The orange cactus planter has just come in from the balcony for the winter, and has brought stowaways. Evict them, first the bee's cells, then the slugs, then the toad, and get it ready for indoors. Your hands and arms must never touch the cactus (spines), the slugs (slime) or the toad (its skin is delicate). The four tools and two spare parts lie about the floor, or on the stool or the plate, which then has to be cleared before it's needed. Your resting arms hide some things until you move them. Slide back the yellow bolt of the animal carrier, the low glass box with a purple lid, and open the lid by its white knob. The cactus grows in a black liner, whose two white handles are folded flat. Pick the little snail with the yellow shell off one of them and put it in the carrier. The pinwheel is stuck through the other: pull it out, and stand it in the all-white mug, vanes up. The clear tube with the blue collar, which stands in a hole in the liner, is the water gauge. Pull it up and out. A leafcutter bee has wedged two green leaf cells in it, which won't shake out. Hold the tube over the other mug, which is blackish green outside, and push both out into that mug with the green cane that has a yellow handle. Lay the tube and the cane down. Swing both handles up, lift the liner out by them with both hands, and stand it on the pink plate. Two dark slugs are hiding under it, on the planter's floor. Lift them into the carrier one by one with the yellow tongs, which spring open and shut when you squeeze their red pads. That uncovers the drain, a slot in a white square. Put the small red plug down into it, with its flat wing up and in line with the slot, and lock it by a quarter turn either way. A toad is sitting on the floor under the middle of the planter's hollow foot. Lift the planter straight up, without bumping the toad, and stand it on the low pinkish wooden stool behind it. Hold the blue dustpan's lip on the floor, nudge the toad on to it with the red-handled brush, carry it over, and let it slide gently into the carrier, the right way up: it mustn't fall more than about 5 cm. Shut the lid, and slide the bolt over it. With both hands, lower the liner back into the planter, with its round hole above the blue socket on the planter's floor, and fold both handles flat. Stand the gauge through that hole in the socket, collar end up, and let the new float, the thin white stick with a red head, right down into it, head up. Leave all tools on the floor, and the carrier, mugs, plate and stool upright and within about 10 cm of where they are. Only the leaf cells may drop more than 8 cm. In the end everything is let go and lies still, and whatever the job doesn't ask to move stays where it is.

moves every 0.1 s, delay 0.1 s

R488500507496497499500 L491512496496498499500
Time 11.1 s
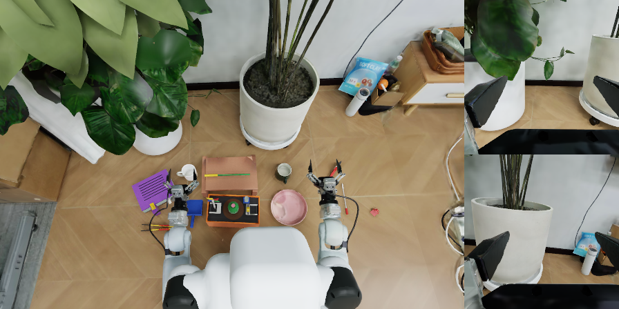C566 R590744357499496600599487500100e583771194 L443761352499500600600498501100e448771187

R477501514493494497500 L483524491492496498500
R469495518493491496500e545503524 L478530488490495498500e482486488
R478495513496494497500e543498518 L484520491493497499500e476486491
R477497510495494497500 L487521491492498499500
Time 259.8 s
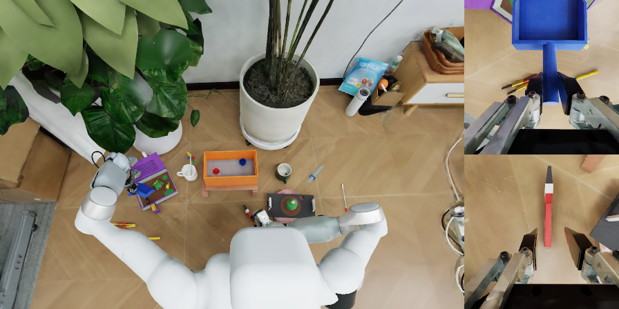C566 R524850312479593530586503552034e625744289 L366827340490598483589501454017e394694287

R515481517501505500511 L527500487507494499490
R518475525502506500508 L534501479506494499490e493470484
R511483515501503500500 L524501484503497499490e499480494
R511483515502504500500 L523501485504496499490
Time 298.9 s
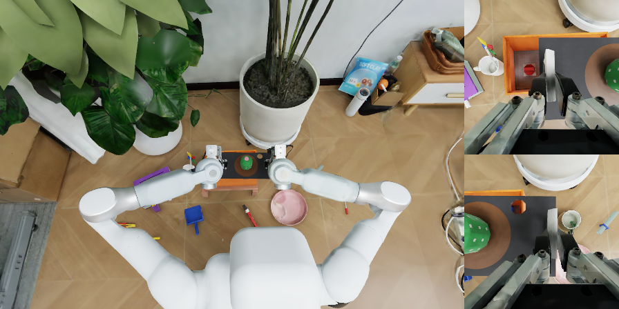C566 R540779370499588547600501500010e625718303 L480780366508587549600494494011e396696290

R464498519 L470499518500498499490
R465499518e472487525 L470500517
R468507516500498501491e474485522 L473509516
R470515516 L475518515
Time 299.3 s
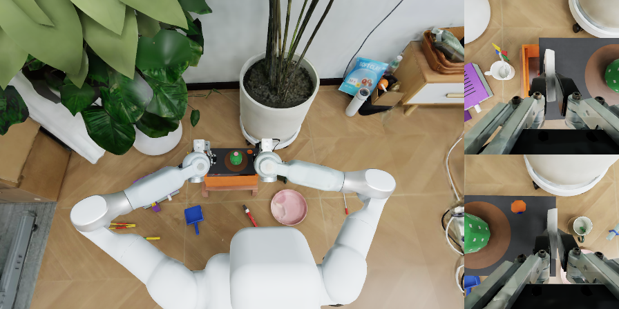C566 R528780377498588548600501501010e615715312 L468780372508586550600494495011e392698284

R478514509 L483517508
R486518504e490494507 L492520503
R493520502e495492505 L498522502
R495520501 L500524499
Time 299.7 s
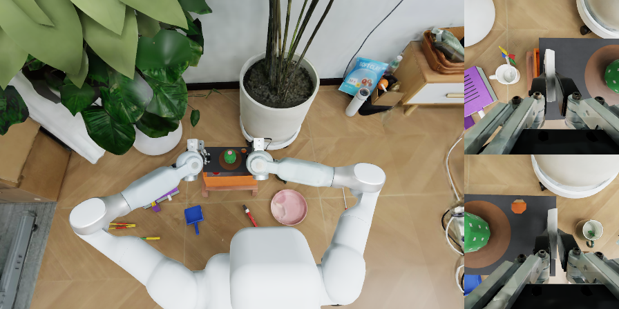C566 R524789380498588547600502501010e610714316 L464788375507586550600494496010e390700283

R495511501 L501514500
R495509500 L501512500
R495509501e497492503 L501512500
R495510500e496490504 L500513499
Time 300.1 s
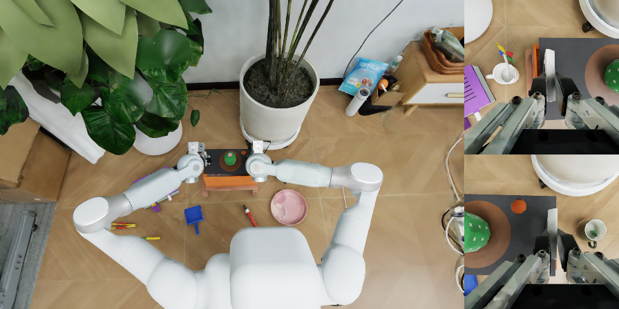C566 R523794379498588547600502501010e609713316 L463794374507587550600494496010e391702284

R496506501 L501510500
R496505501 L502508501
R496506501 L501509501
R495506501e496495503 L501509500
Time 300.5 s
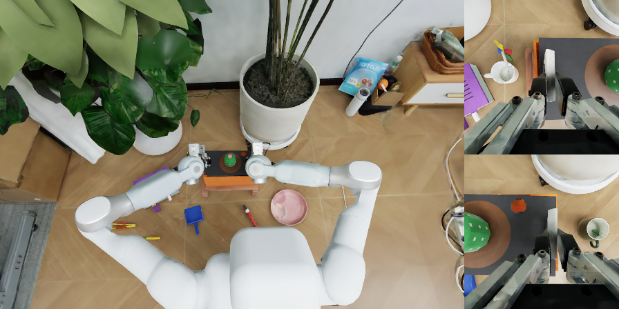C566 R523797380498588547600501501010e608711317 L464797374508586550600494496010e391703284

R495506501e496493503 L501509500
R496502501 L501505501
R496499501 L501502501
R495497501
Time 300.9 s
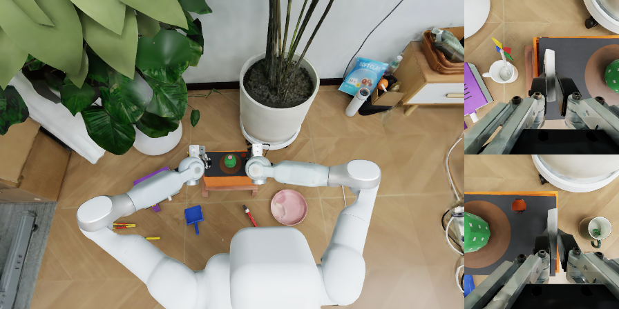C566 R523799379498588547600501502010e608711318 L464799374508587549600494496010e392704285

R495497501
R495498501
R495498501
R495498501
R495498501
R494500503 L500502500500498500491
R495501505501498501491 L500504501
R495503506501497501491 L501505501500498500491
R495504505500497501491 L501505500
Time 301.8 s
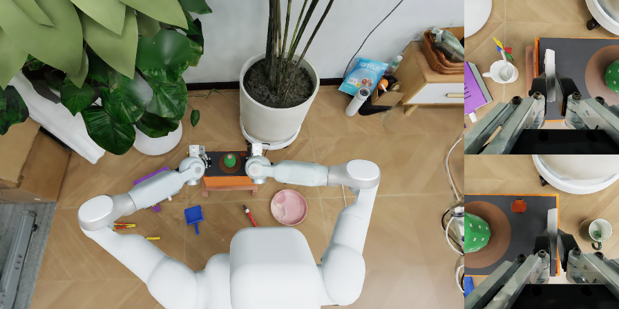C566 R523799381497588548600501503010e607711318 L463800375506586550600494499010e392704285

R496503502 L501504499
R496502501e497495502 L501503500
R496502500e497495502 L502503500
R496501500 L502502500
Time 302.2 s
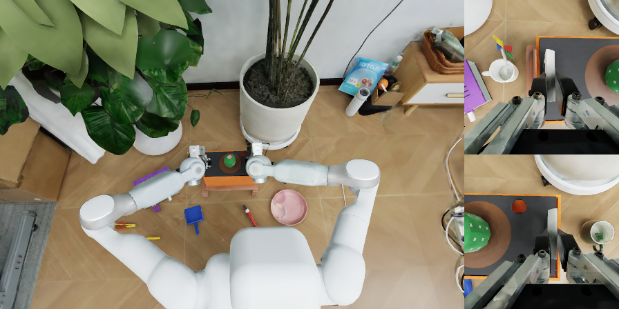C566 R523801382497588547600501504010e607710318 L463802375506587550600493499010e393705286

R496501500 L502502500
R496501500 L501503500
R496504500 L501505500
R495506500 L501507499
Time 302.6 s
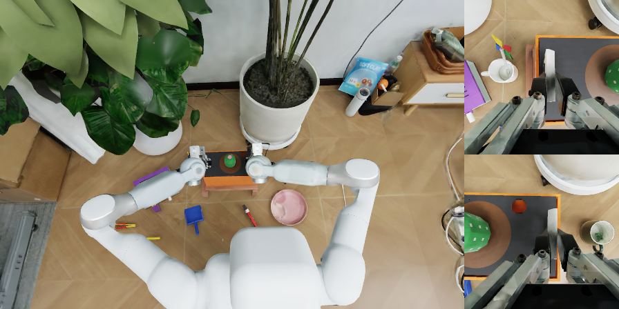C566 R523802382497588548600501504010e607710318 L463803375506587550600493499010e393705286

R496505500 L501505499
R496505500 L501505499
R496506500 L502506500
R496505500 L502506500
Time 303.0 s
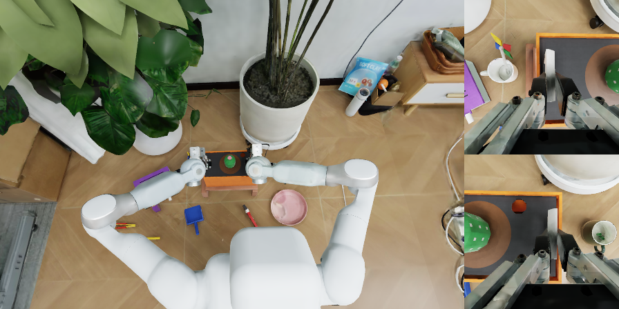C566 R523804382497588548600501504010e606711318 L463805375506586550600493499010e393706286

R500500500 L500500500
R500500500500500500491 L500500500
hold
hold
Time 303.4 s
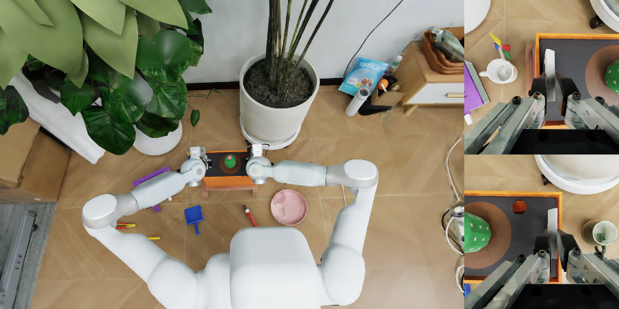C566 R523804382497588548600502504010e606711318 L463805375506586550600493499010e393706286

hold
hold
R499500500500500500519 L500500500500500500519
R499500500500500500519 L500500500500500500519
R500500500500500500516 L499500500500500501516
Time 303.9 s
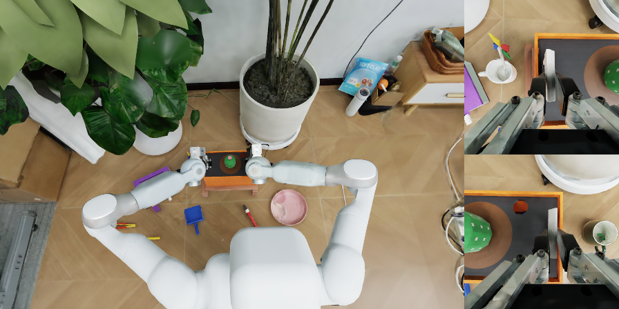C566 R522804382496588548600502505022e606711318 L465805376508586550600492498022e393706287

R503500501500501500506 L494501499500499501506
R503500501 L494501499
R503500501 L493502500
R503501500 L493502500
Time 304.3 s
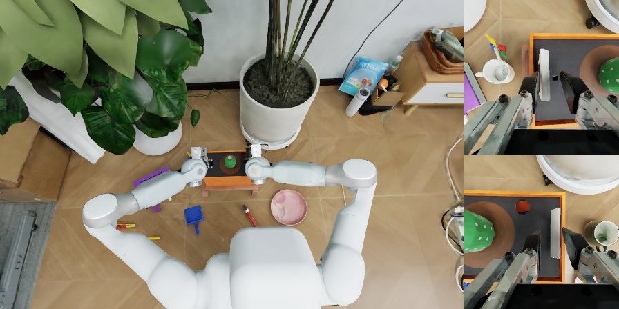C566 R521804382496588548600502505028e606711318 L465805375508586550600492498027e393706287

R503501500 L492502500
R502490500 L492492500
R502479500 L492483500
R505476501500498503500 L491477502500500500500
R509481500500496507500 L490479501500501499500
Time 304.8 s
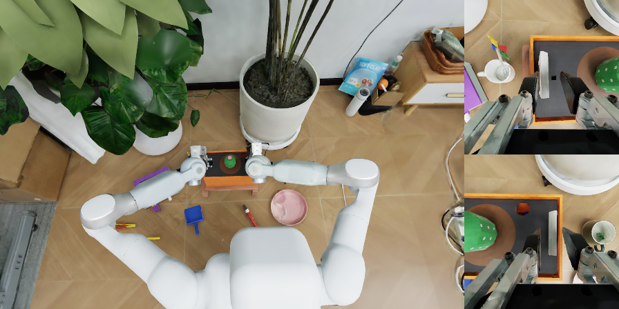C566 R522798382494588548600504506028e610709316 L465799375509586549600491497027e392704284

R517492499500495512500 L482489501500504495500
R519498498500494516500 L478498501500507491500
R517505497499497509473 L475506501500502495473
R509507497499500502473 L482509501500499500473
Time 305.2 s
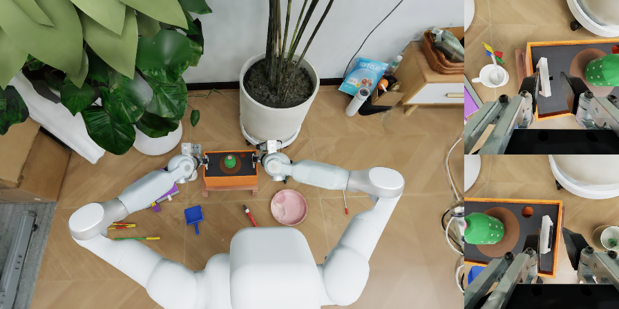C566 R528797382476585546597520512020e622708309 L460796376521584549598482490020e388703278

R498507498499500500482 L493510498499499501481
R500508499 L492510499
R498515500e497512501 L496517500
R496522500e495517502 L499524500
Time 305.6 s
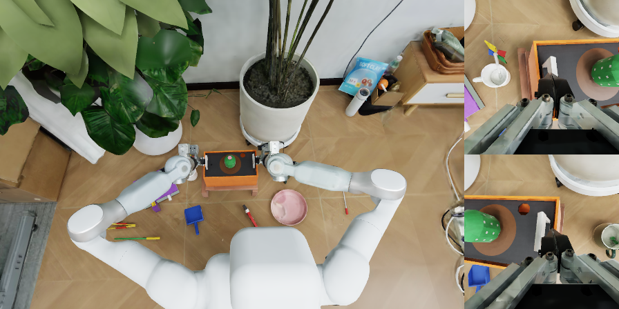C566 R527799382476585546597521512000e622710308 L461799376521584549598481490000e388704278

R487518498 L507520498
R481509499 L513512498
R477505501 L518508499
R478508501 L519510499
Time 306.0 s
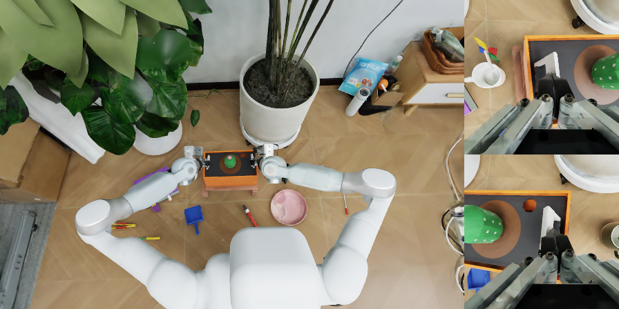C566 R520804381476586546597521512000e617714311 L468804376521585549598481490000e391706283

R481514500 L515515499
R483518500 L512519499
R489522500e487519503 L506523499
R492524499e490520501 L502525499
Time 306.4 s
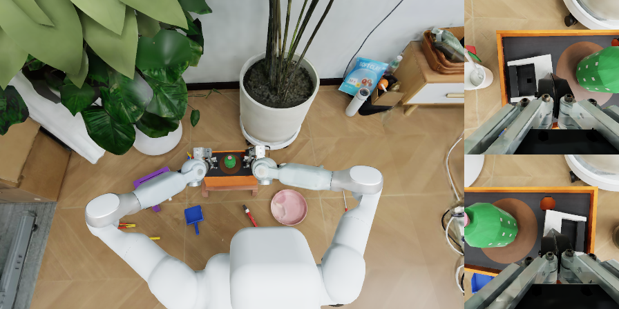C566 R512809382476585546597521513000e611718314 L476809376522584549598481490000e395709288

R497519499 L497520499
R500511500 L493514499e501509499
R502502500 L492503500e498505496
R503497498 L491499498
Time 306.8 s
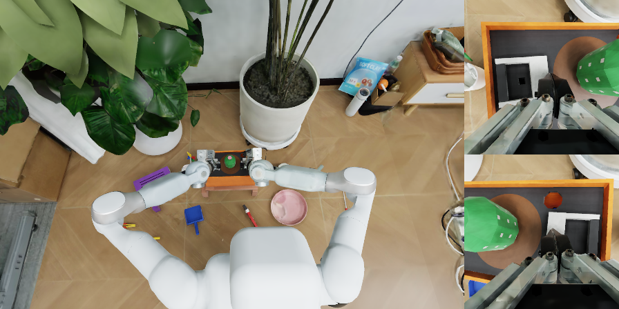C566 R510813382476585546597521512000e609721314 L478813376522584549598481489000e396711289

R505484495 L489485496
R505472494 L489474494
R504460493 L490461494
R504457490e514490493 L490458491
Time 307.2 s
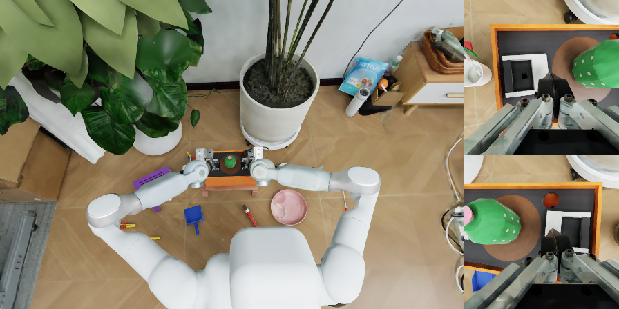C566 R512804379477586545597520511000e612719314 L476804373521585548598481490000e394709287

R502472494e510497494 L492473495e490495486
R500490498 L494491499e495502493
R501501498 L493503499
R502501499 L492503499
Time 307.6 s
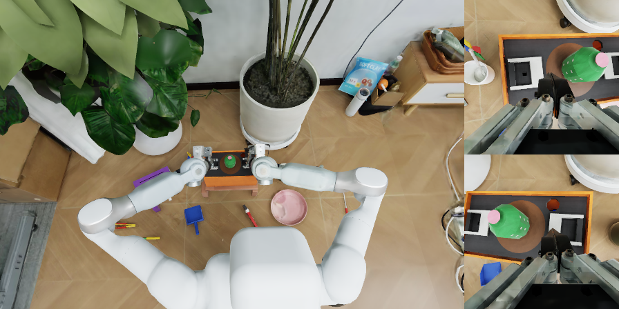C566 R512797378476586546597521512000e614717313 L476797372522585549598481490000e391707283

R502501499 L492502500
R502501499 L492502500
R502501499 L492503500
L492503500
L494502500
L494502500
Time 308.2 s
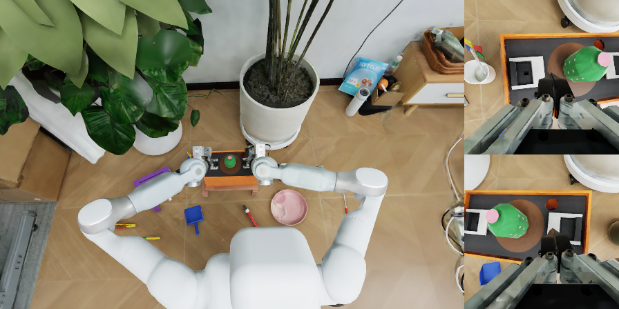C566 R513797378476586546597520512000e614717312 L475797372521585549598482490000e391707283

L495502500
L495502500
L495502500
L495502500
L495502500
L496502500
L497502500
L498501500
hold
